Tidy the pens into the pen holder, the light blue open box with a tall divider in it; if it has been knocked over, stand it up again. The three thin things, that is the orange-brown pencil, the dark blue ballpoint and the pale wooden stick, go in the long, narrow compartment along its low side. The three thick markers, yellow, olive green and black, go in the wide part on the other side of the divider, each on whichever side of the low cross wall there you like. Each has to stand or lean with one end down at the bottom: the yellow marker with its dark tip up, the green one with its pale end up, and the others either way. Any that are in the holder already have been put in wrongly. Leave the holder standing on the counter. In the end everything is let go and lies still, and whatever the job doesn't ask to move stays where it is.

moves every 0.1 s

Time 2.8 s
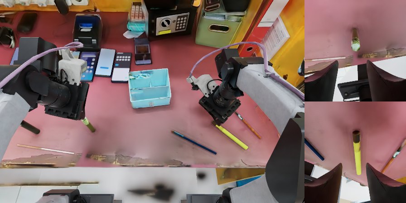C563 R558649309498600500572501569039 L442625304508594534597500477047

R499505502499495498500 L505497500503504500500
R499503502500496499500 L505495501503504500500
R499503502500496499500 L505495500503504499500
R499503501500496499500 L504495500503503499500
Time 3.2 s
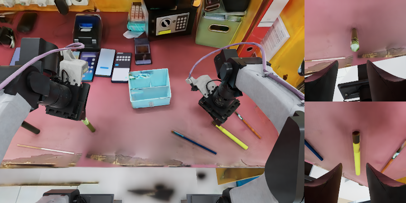C563 R558649309498600500571501570039 L442625304509594534597500476047

R499503501500496499500 L504495500503503499500
R499502500 L503496501503502500500
L503498501
hold
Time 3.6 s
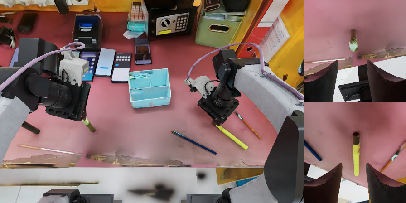C563 R558650309499600500569501572039 L443624304510593536597500474047

hold
hold
hold
L500515497498500500500
L501530493496501500500
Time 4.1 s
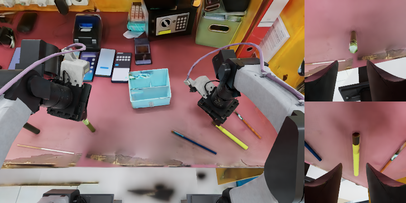C563 R558650309499600500569501573039 L443626304510593536597500474047

L501531490494501500500
L501526496497501500500
L501522506
L501520506501500500500
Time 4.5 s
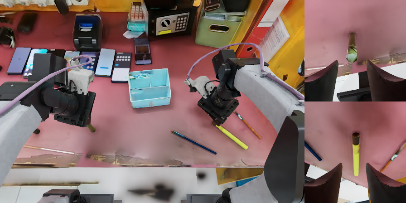C563 R558650309499600500569501573039 L443634303510593535596500473047

L501519504
L501516503499500500500
L501514502
L500510502
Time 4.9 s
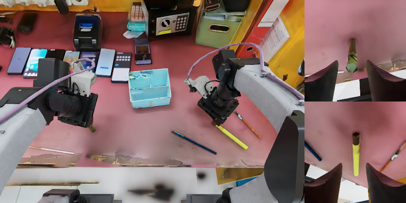C563 R558650309499600500569501573039 L444639305510592538596501473047

L500508501498499500500
L500506502
L500505500
L500505500
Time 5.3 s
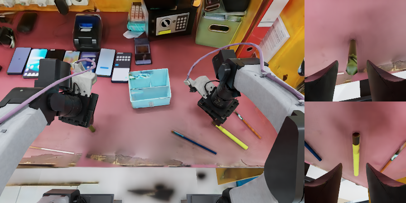C563 R558650309499600500569501573039 L444639306510592538596501473047

L499505500
L499505500498499500460
L500504499498499500460
L500503499498499500472
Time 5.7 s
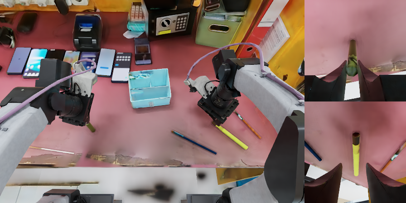C563 R558650309499600500569501573039 L444640306510592538596501473017

L499502499499499500483
L499502500499499500483
L500502500499499500483
L500488504501499500490
L500473509503499500490
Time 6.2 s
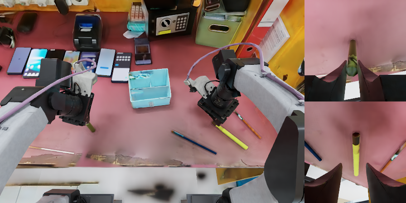C563 R558650309499600500569501573039 L444640305510593536596500473017

L501463509504504499490
L502455513507509499490
L509456516508517498490
L516460519508523497490
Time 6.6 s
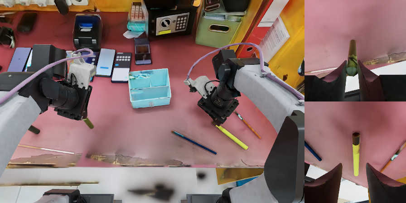C563 R558650309499600500569501573039 L445630307514593535594499466017

L525462526508527496490
L532462529509530496490
L535464532509529495490
L535466530509527495490
